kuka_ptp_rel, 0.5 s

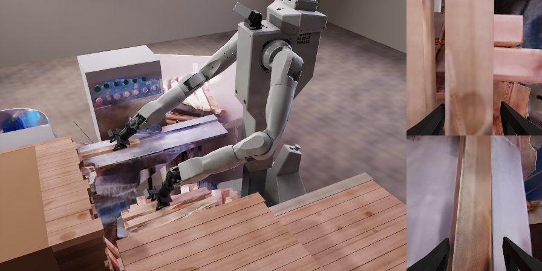R joints -49 -9 54 42 -40 -39 -27, 858 -102 34, 70 -20 -69, 15 -90 41, 54. L joints 38 41 -60 -61 94 31 -18, 704 316 -77, 48 -16 -86, 15 -96 26, 55. Torso joints -237. Base. Head 3 58. Camera 863 1637 1240, -24 -79 -56, -95 30 0

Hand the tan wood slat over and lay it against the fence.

R: PTP_REL {A1 -0.10, A2 0.03, A3 0.05, A4 -0.17, A5 -0.05, A6 0.07, A7 -0.02}
R: GRIP(54.5)
L: GRIP(55.9)
